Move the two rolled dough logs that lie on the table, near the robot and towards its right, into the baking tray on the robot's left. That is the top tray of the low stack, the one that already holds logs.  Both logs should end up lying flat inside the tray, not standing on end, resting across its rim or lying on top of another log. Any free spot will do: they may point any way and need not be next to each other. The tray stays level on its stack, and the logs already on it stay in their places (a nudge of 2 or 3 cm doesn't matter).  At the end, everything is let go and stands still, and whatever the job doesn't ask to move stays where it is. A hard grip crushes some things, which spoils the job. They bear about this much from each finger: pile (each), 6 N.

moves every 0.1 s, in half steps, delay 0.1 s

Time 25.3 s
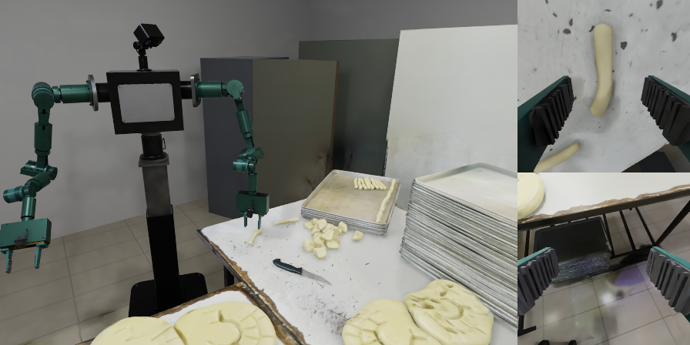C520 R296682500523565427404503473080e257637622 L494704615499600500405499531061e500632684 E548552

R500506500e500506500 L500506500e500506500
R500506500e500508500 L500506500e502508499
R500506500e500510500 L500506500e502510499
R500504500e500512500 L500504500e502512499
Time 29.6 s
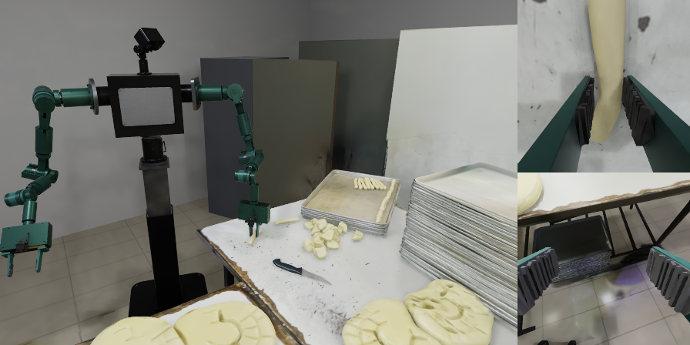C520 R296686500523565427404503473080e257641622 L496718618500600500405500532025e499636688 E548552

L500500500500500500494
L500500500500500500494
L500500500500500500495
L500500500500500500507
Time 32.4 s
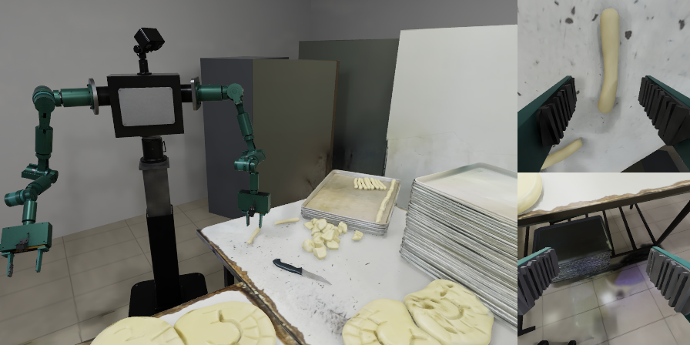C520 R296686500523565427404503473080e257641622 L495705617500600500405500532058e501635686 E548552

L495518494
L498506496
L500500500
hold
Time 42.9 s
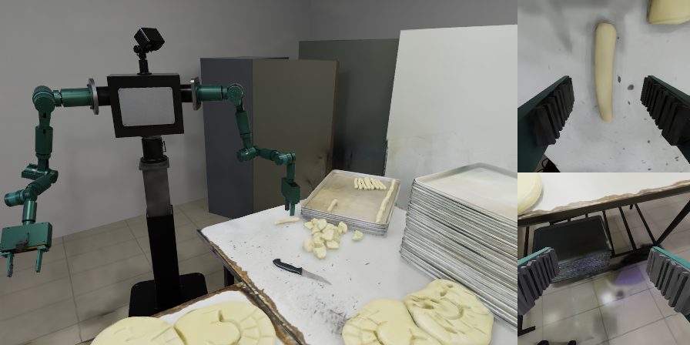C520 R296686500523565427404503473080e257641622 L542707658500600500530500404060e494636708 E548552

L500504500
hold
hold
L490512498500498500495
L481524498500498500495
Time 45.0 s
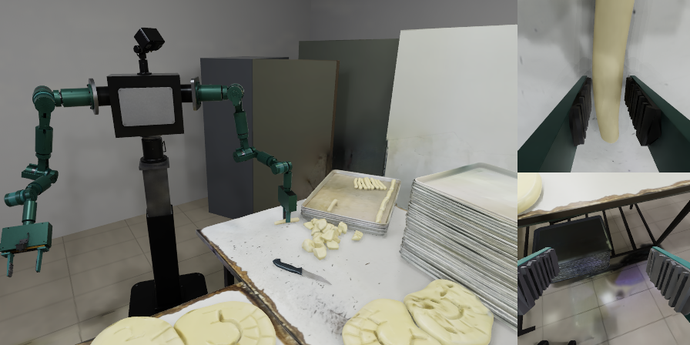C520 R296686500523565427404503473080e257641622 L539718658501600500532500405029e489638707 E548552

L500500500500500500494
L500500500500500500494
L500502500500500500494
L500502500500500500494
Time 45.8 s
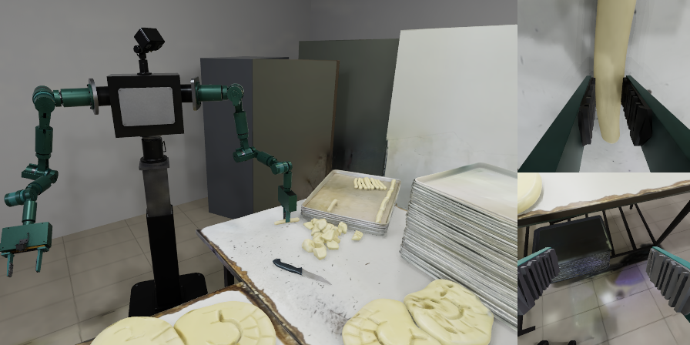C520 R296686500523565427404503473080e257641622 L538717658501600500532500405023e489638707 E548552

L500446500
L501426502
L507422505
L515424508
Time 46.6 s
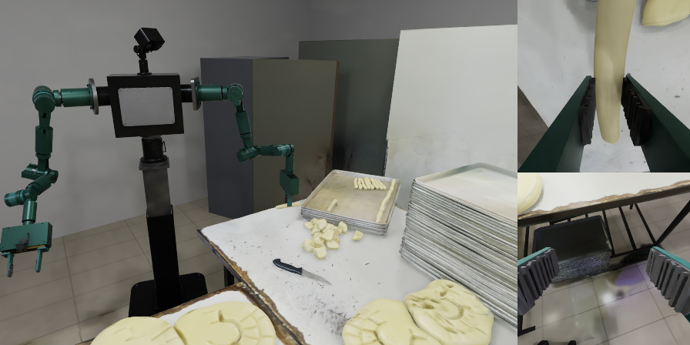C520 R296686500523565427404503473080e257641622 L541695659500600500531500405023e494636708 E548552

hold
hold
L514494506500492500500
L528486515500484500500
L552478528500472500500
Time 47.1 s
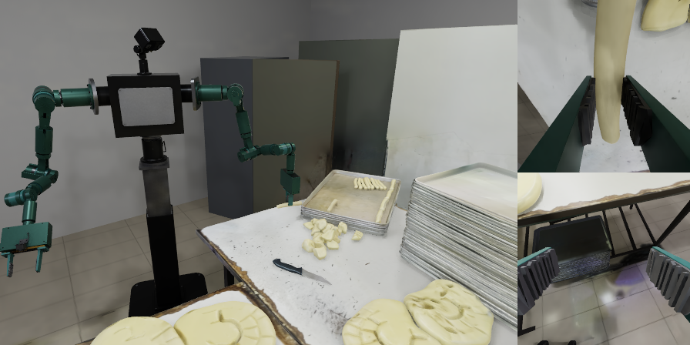C520 R296686500523565427404503473080e257641622 L542694660500600500535500406023e496636708 E548552

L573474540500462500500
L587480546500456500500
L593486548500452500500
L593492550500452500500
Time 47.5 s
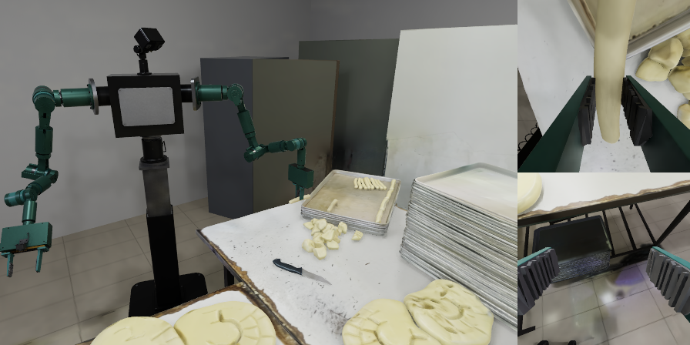C520 R296686500523565427404503473080e257641622 L558689669500600500560500420023e503634706 E548552

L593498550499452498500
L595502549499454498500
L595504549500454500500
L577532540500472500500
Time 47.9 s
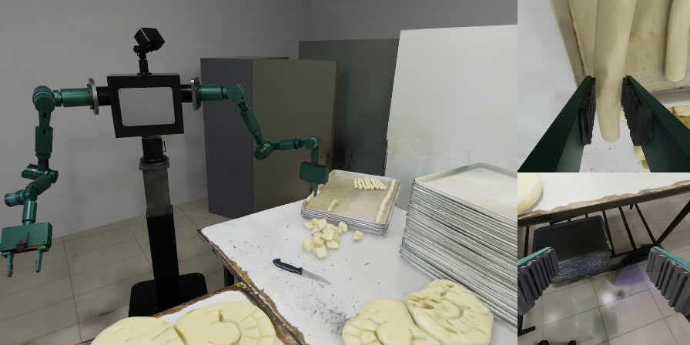C520 R296686500523565427404503473080e257641622 L577690680499600500584500446023e514630704 E548552

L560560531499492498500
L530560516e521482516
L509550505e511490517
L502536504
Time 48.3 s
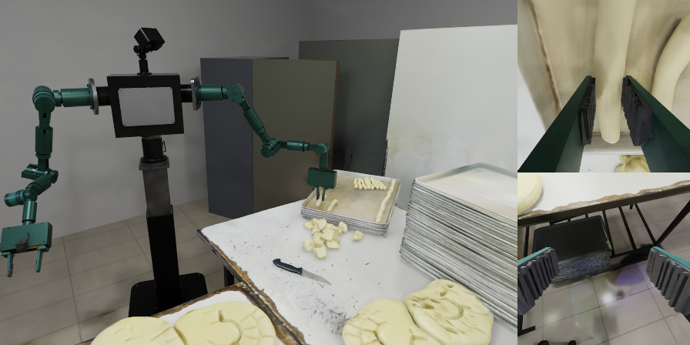C520 R296686500523565427404503473080e257641622 L588701685500600500588500453023e521626704 E548552

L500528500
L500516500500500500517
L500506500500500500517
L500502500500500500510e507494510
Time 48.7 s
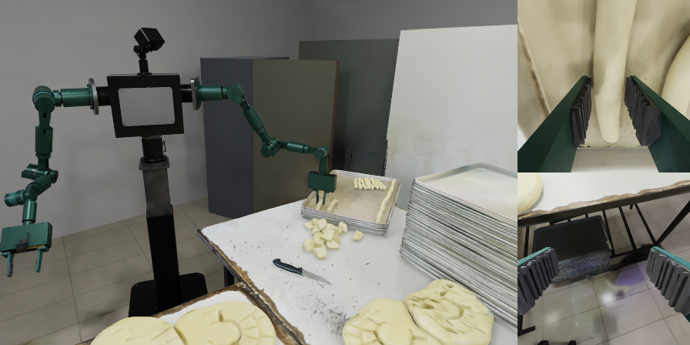C520 R296686500523565427404503473080e257641622 L588705686500600500589500454035e521625705 E548552

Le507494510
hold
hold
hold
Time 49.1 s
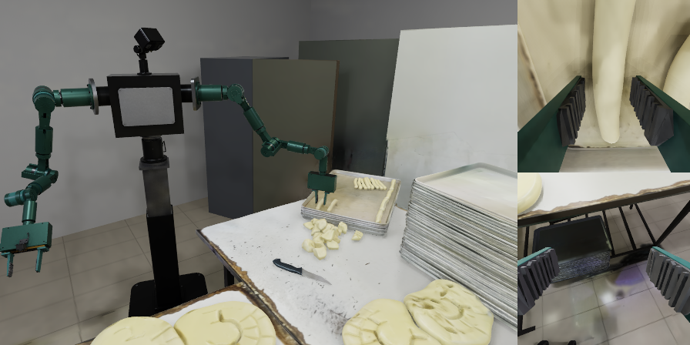C520 R296686500523565427404503473080e257641622 L588705685500600500588499453040e521625706 E548552

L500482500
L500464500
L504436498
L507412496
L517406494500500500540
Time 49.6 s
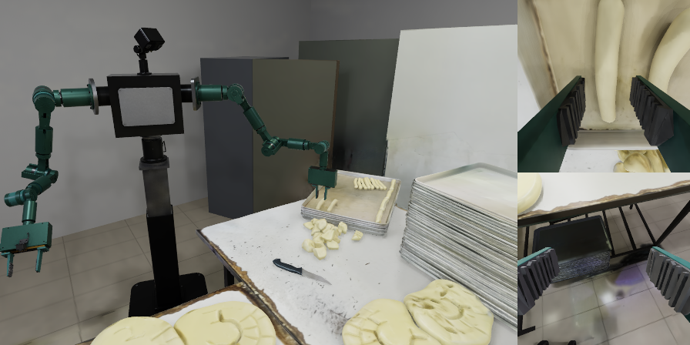C520 R296686500523565427404503473080e257641622 L588695685500600500588500453040e523623707 E548552

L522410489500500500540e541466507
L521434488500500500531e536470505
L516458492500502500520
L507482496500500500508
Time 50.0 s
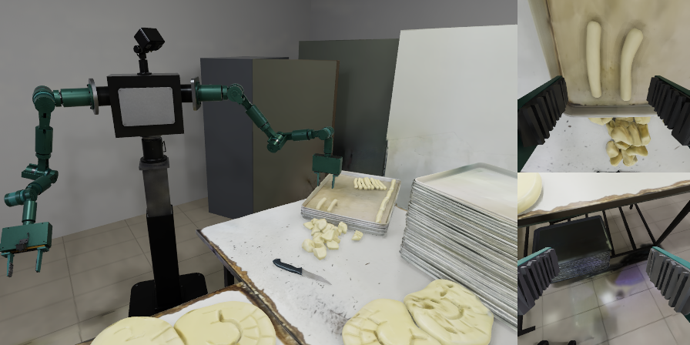C520 R296686500523565427404503473080e257641622 L594678683501600500588499453076e529618708 E548552

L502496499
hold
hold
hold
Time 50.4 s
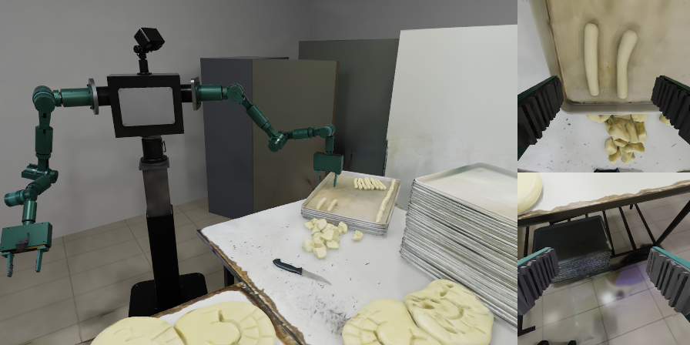C520 R296686500523565427404503473080e257641622 L594676683502600500588499453080e531617708 E548552

hold
hold
hold
hold
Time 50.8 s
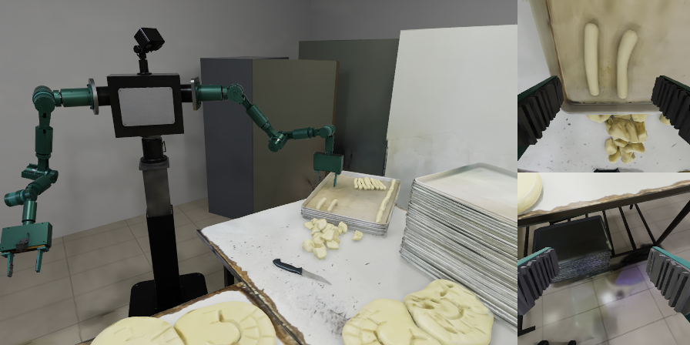C520 R296686500523565427404503473080e257641622 L594676683501600500588499453080e531617708 E548552

hold
hold
hold
hold
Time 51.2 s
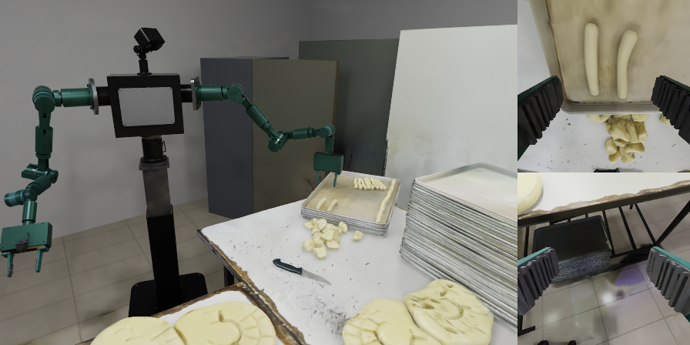C520 R296686500523565427404503473080e257641622 L594676683501600500588499453080e531617708 E548552

hold
hold
hold
hold
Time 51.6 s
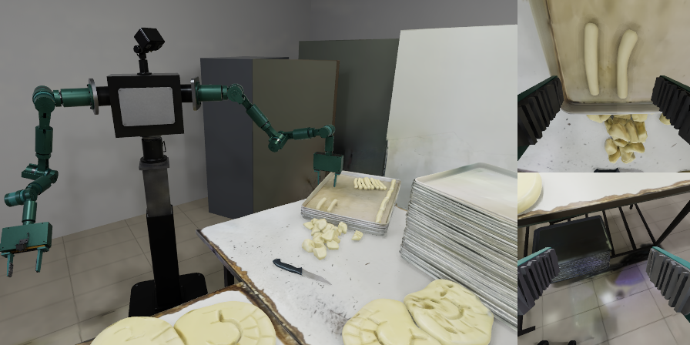C520 R296686500523565427404503473080e257641622 L594676683501600500588499453080e531617708 E548552

done
